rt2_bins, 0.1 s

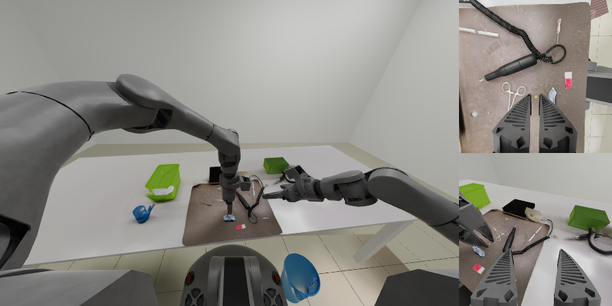R 344 -200 114, 61 36 -71, 51 -86 0, 118. L 309 23 19, 0 0 -100, -100 -9 0, 21. Base. Camera -122 25 609, 87 0 -50, 0 -100 0

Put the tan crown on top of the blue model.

0 128 128 128 128 128 128 4 128 128 128 128 128 128 223 128 128 128
